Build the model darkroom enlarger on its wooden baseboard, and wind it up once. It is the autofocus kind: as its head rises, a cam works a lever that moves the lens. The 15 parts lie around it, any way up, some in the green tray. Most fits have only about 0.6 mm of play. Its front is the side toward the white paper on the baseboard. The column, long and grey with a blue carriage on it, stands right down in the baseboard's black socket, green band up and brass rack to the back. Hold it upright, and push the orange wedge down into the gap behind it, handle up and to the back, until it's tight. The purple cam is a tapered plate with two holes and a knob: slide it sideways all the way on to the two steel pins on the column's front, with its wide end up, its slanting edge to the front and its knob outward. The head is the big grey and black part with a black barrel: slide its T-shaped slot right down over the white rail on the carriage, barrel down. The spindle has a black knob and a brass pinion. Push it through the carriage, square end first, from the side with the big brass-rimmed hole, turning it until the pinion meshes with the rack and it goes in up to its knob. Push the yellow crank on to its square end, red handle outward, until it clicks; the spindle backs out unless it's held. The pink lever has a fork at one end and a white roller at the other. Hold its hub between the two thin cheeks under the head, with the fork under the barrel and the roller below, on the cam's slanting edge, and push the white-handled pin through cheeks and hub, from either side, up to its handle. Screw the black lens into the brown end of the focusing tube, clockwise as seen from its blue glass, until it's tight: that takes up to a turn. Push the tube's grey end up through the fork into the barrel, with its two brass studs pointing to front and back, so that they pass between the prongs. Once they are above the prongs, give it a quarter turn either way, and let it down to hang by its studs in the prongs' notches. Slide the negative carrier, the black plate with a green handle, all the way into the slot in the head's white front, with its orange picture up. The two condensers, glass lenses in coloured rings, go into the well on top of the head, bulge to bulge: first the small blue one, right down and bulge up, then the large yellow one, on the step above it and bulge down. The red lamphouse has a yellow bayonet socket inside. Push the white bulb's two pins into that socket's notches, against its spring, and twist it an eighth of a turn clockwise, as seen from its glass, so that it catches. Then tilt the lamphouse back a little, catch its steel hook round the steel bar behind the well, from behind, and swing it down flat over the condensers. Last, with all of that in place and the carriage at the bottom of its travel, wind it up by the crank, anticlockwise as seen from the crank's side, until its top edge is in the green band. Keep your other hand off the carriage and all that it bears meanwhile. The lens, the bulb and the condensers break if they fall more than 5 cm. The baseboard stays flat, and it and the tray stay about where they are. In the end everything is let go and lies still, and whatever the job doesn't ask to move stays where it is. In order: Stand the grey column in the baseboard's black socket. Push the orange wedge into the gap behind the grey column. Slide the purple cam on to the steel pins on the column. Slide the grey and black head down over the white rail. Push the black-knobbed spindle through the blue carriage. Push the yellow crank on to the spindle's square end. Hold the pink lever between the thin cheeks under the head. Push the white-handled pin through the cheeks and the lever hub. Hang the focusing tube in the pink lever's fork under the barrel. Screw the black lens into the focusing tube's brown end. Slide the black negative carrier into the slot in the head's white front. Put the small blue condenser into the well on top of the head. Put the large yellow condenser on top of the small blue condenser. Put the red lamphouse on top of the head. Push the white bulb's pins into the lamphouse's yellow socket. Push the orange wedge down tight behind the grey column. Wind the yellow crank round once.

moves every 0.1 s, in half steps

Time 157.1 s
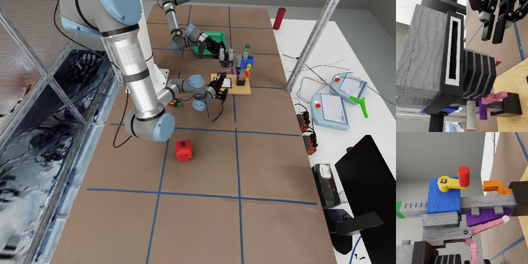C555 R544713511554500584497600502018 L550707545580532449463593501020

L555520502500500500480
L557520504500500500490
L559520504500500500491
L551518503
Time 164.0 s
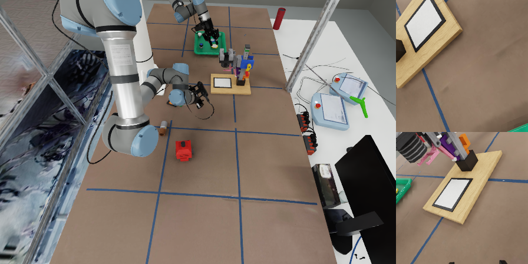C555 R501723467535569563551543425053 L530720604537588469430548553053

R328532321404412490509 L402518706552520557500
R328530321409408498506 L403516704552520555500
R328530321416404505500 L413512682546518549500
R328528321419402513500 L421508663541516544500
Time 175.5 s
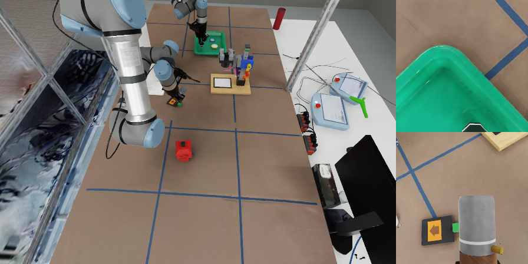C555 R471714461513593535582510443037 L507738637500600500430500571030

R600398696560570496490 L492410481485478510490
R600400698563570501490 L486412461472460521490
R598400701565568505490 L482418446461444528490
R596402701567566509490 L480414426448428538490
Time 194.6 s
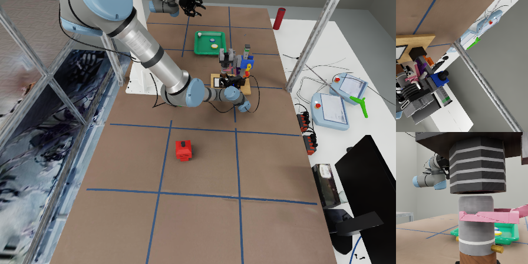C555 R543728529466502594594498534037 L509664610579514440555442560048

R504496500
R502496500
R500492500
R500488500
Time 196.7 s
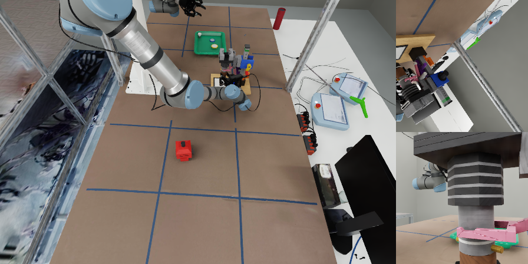C555 R543725529466502594594499534037 L509664610579514440555442560048

R498464500
R498458500
R498464500
R498468500502500500490
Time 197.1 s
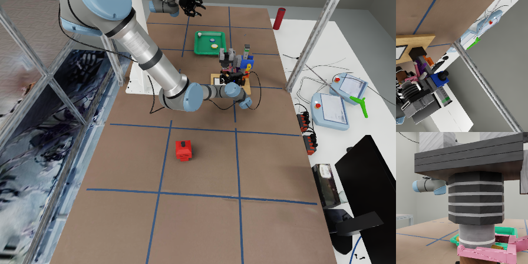C555 R543720529466502594594499534037 L509664610579514440555442560048

R500478502502504500490
R500486502502510500490
R502492504502524500490
R502496504502538500490
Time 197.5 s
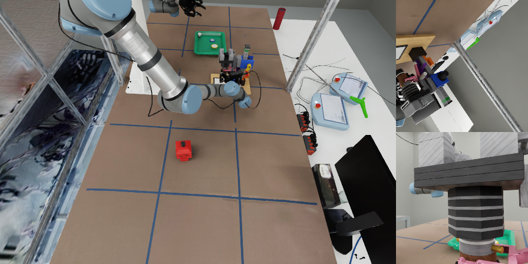C555 R543718529470501595595498530037 L509664610579514440555442560048

R502498504502550500490
R502500502502558500490
R502500502502564500490
R504500500500566500490
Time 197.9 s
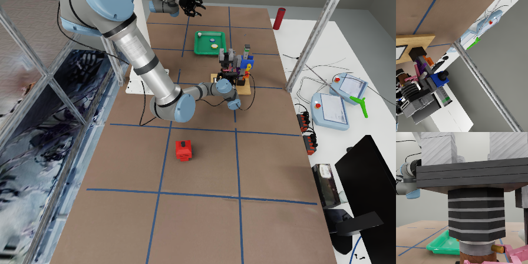C555 R544718530492500600600498508037 L509664610579514440555442560048

R504500500500568500490
R504502498500568500490
R504502498500570500490
R504502498500570500490
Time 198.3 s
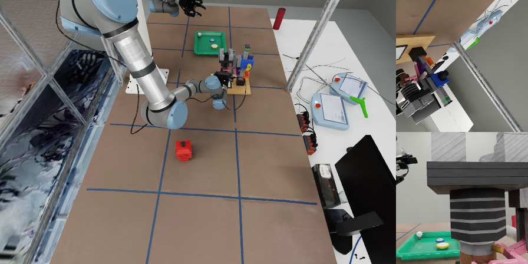C555 R544718530521500598598499479037 L509664610579514440555442560048

R504502498500570500490
R504502496500570500490
R504502496500568500490
R503502494500568500490
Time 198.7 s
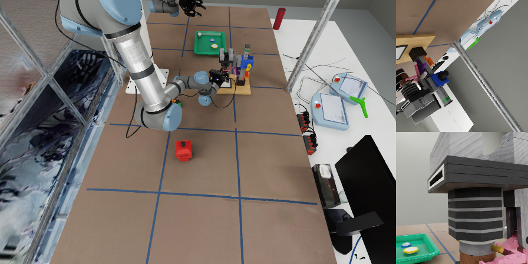C555 R545718530548499588588499452037 L509664610579514440555442560048

R501500494500568500490
R501500494500566500490
R500500496500556500490
R500498498500544500490
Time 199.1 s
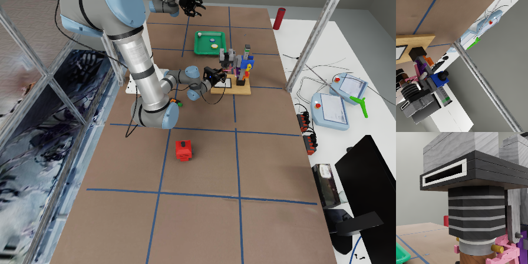C555 R546718529569500572572499431037 L509664610579514440555442560048

R498500500500530500490
R498502502500518500490
R498504502500510500490
R498508504
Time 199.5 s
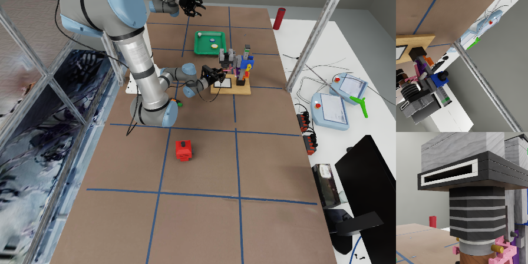C555 R545718528576500565565499424037 L509664610579514440555442560048

R498510504
R498510504
R498508504
R498506504
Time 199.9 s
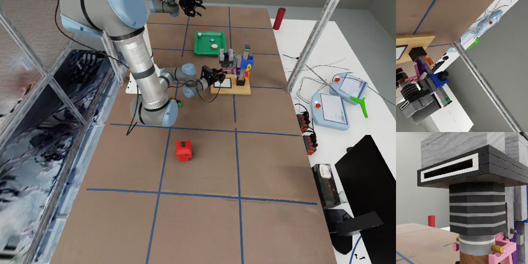C555 R545719528577500564564499423037 L509664610579514440555442560048

R500504504
R500502504
hold
hold
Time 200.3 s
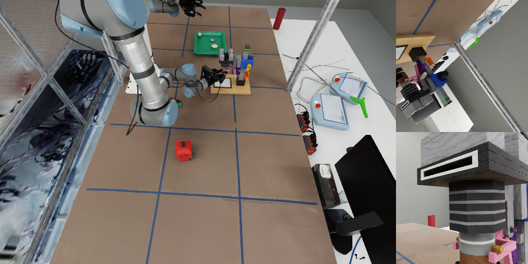C555 R546719528577500564564499423037 L509664610579514440555442560048

hold
hold
hold
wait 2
R500500498500500500517
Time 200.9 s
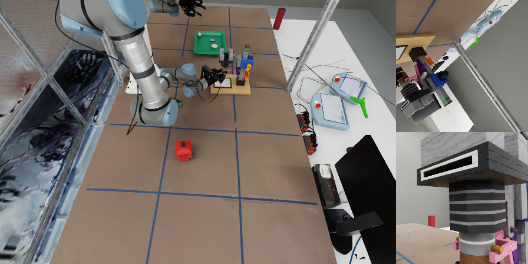C555 R546719529577500564564499423037 L509664610579514440555442560048

R500500498500500500517
R500500498500500500517
R500500498500500500517
R500500498500500500517
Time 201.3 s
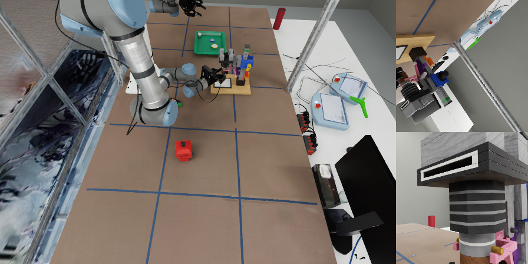C555 R546719529577500564564499423052 L509664610579514440555442560048

hold
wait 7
R494500497
R487498493
R472498481
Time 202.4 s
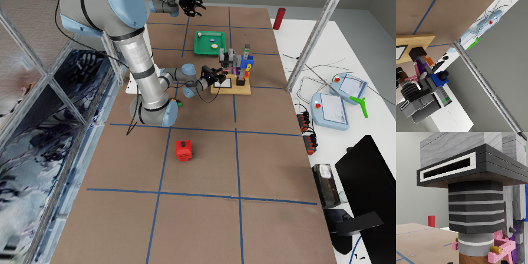C555 R545719528577499564564499423054 L509664610579514440555442560048

R456500469
R447500459
R441502452
R447500457
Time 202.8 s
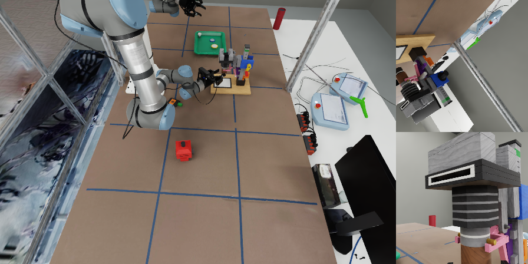C555 R539719524577500564564499423054 L509664610579514440555442560048

R456500465
R469500475
R480500484
R489500491
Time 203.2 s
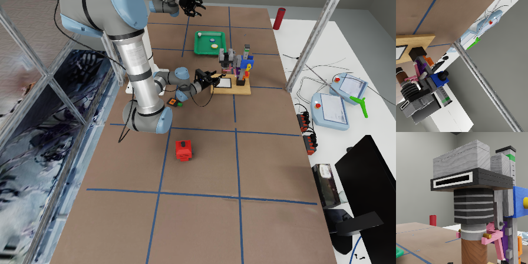C555 R535719520577500564564499423054 L509664610579514440555442560048

R494500497
hold
hold
hold
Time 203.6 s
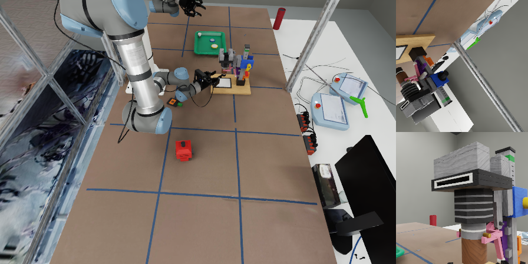C555 R535719520577500564564499423054 L509664610579514440555442560048

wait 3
R503500494500496500500 L497502490502504502500
R504498485500492500500 L496506478502506504500
R510492465498480500500 L490520445507512511500
R516486444496470500500 L485528417510516519500
R519480417494454501500 L478546374516520533500
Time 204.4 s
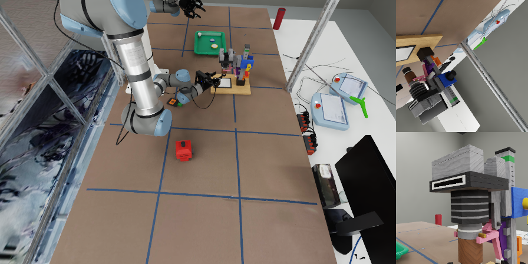C555 R535719517572500570569498428054 L508666604575518437560443556048

R523476395492442501500 L471562340519522542500
R523472375492432501500 L466576315524520554500
R523470361490426503500 L464584299529518561500
R522468349488422503500 L462590293531510567500
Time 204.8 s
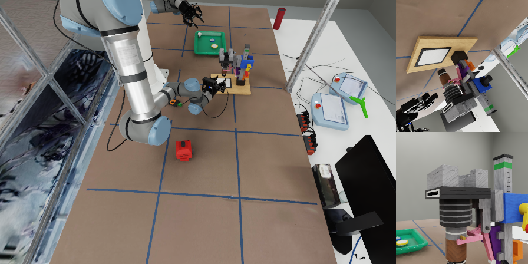C555 R538715504551502586586497449054 L504675582564539433576452544048

R521470341488420503500 L461592291534504571500
R520470331486418503500 L460592295534496573500
R519470325486416502500 L460590301536490573500
R517474337488424501500 L461586309536484569495
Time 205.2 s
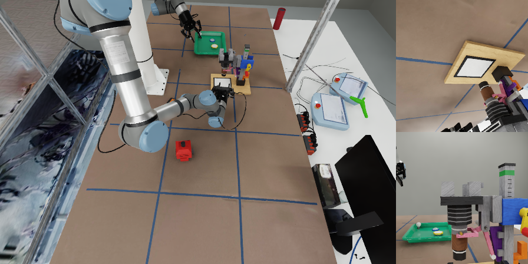C555 R541712488523506597597497477054 L500686560550561439587468538048

R514478352488434501500 L462582315537480566495
R512484384490450501500 L464584319537474564494
R511488412492464501500 L465582321539470562490
R508494443494476501500 L465584321539464560500
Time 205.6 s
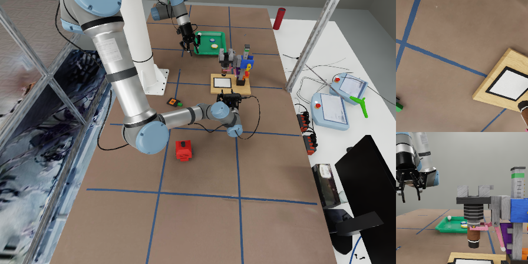C555 R542709471496510599600497505054 L494698535532584456589488543043

R507496467496486500500 L462584319541460560500
R504498481498492500500 L462586315542454558500
R503498492 L459588311544452558500
R504498496 L462586313544448556500
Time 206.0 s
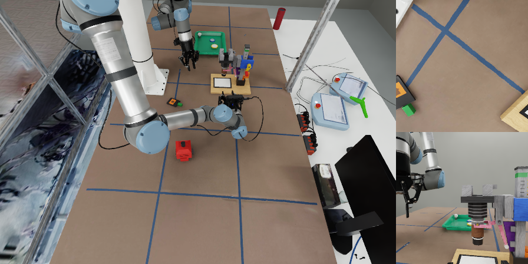C555 R542709468491511599600497509054 L490709512516596476582501558038

R502498498 L462584317544446552500
L463578327541446546500
L466574337541448542500
L468568353538452536500
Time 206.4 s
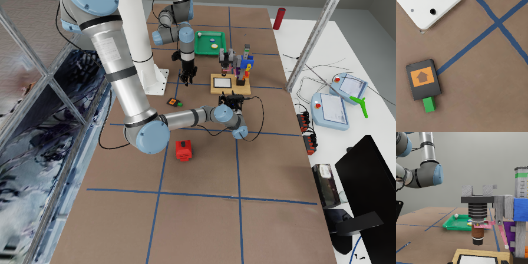C555 R543709467491512599599497510054 L485720491499600495566504575038

L471564364536454532500
L476552386529460527500
L482544405524466521500
L486530429518476516500
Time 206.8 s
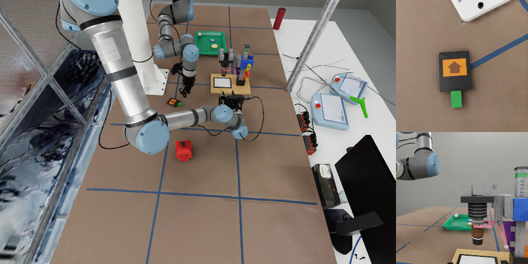C555 R543709467491512599599497510054 L482727477487599507552501585038

L490522449513482511500
L495512468509490507500
L498506480504494504500
L501502488
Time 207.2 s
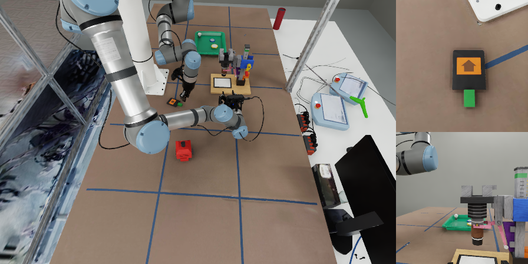C555 R543708467491512599600497510054 L481730472483598511548499588038

L503500494
L504498496
L504496498
L502496498
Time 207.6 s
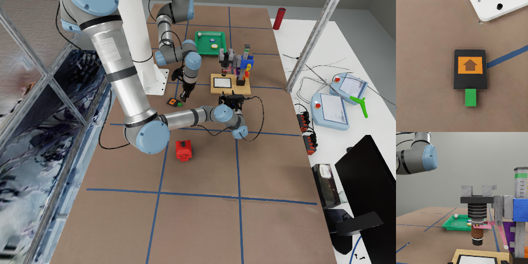C555 R543708467491512599599497510054 L481730472483598511547499588038

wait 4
L494506503
L489514507
L471534515
L456554525
L453568527
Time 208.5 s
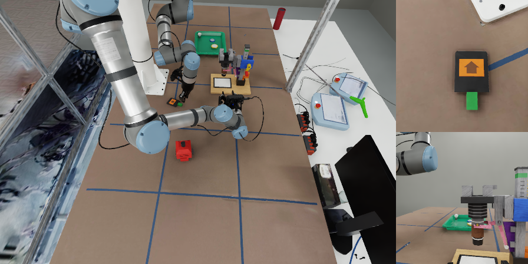C555 R543708467491512599599497510054 L479732472483598510547499588038

L453572527
L462572522
L470570519
L478568516
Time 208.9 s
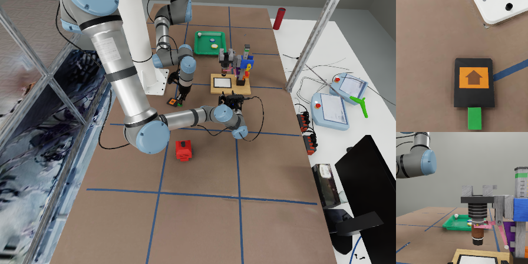C555 R543709467491512599599497510054 L474739475483598510547499588038

L483566514
L487556511
L489546511
L493534509
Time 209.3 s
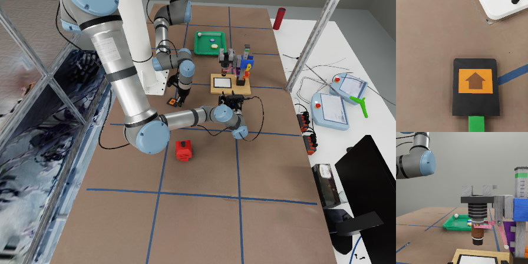C555 R543709467491512599599497510054 L473745475483598510547499588038

L495524509
L495516507
L497512506
L497510506
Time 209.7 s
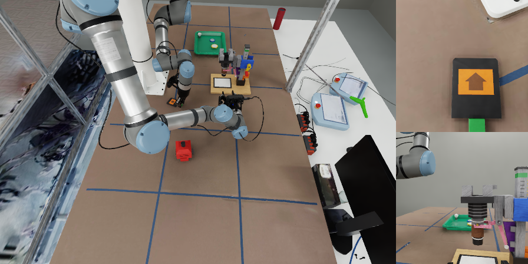C555 R543709467491512599599497510054 L472747476483598510547499588038

L497510506
L497508506
L496506504
L498504502
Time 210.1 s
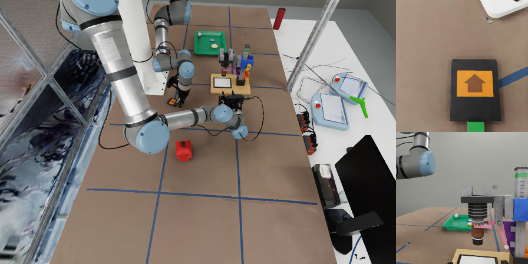C555 R543709467491512599599497510054 L472748476483598511547499588038

hold
hold
hold
hold
hold
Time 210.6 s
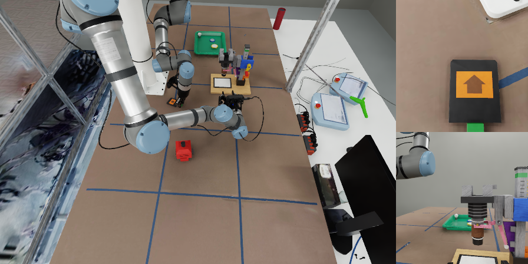C555 R543709467491512599599497510054 L472748477483598511547499588038

L500498498500498500462
L500498498500498500462
L500498498500498500462
hold
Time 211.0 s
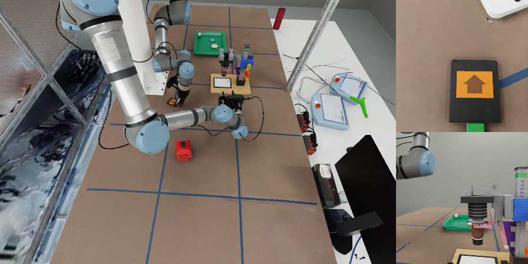C555 R543709467491512599599497510054 L472748477483598511547499588020

L500498500498500500478
L500498500498500500482
L500498500498500500482
L500500502500500500482
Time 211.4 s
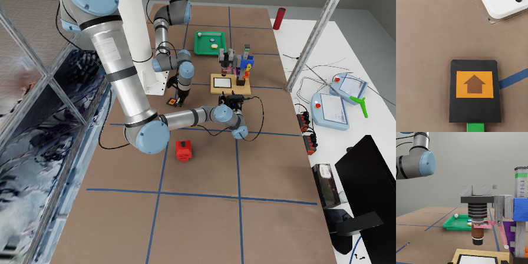C555 R543709467491512599599497510054 L472748476483598510546499589018

L502502504
hold
hold
hold
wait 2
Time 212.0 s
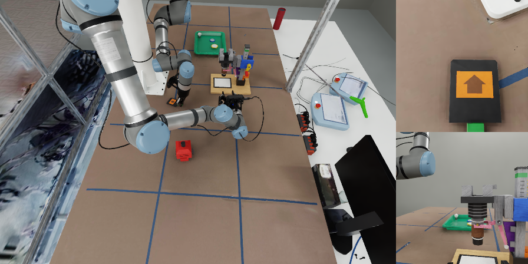C555 R543709467491512599599497510054 L472748477483598510546499589018

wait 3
L500498496
L500498496
L500498496
L500498496
hold
hold
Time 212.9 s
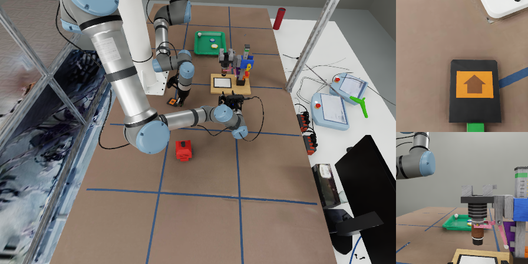C555 R543709467491512599599497510054 L472748476483598510546499589018

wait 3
R507496507 L498486502
R512492517502502500500 L498472502
R527478543504504500500 L500450504500496500490
R541468566504506500500 L503434510502490498490
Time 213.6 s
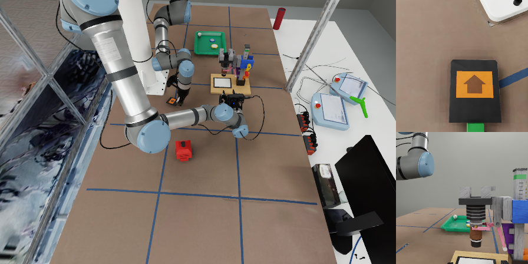C555 R544707469492511599600497509054 L472745476483598510546499589018

R561450602506508501495 L510438521504472496490
R577438633508510503495 L515444531507454491490
R589426655510512503493 L525448544508428485490
R599418668512514503490 L532450555510406481490
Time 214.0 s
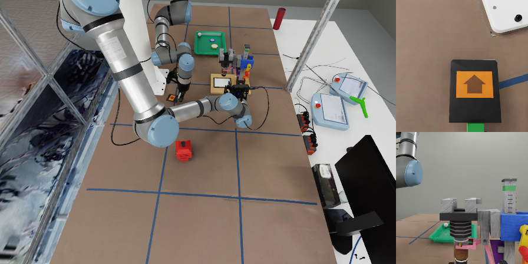C555 R553700483495508600600497505050 L473737478484598509530496595018

R602414676512514503495 L537448564512388479490
R604414678512514503500 L540446572510374477490
R594422663512512503500 L542444576510368477490
R584430646510510503500 L543442578507364475490
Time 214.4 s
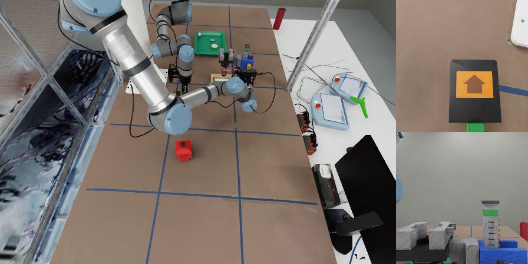C555 R565690504501502600600498499046 L478731486490599507480491598018

R565446614508508503500 L545442578505362475490
R547460585506506503500 L545442578503360475490
R528474555 L545442578500360478490
R516486535 L545442580498360478490
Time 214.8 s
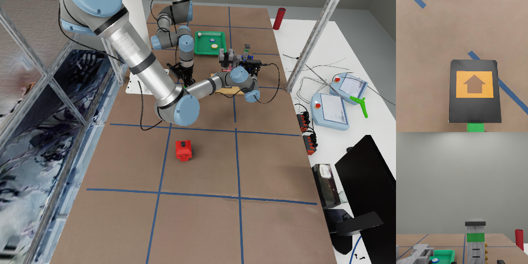C555 R572684515504499600600499496047 L483723494497600504429495571018

R506494519 L545440580494360479490
R503498512 L545440580494360479490
R501500506 L545440578490360479490
R498502504 L545440578488360479490
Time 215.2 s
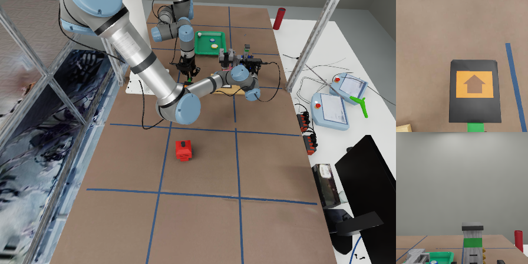C555 R573683516505499600600500495047 L487717502503600502404503527018

R498502504 L545442578486360481490
L545442578484360482490
L545442578480360482490
L545442578478362482490
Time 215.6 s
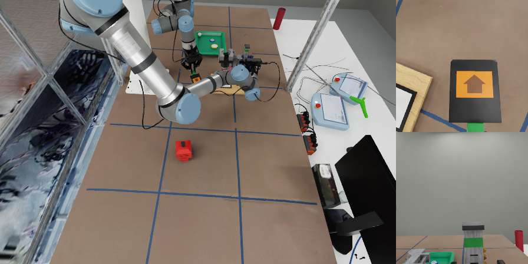C555 R573684517504499600600500496047 L493709512512599500408511462018

L545440578476362482490
L545440578474362485490
L542442576472366485490
L542444574472370485490
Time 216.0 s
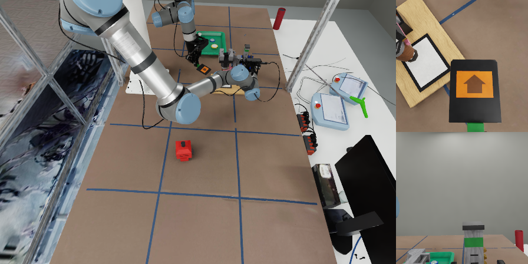C555 R573684517504499600600500496047 L499702520520598498445509417018

L537450566472386487490
L533456559475400489490
L535468544481426492490
L536478532487446495490
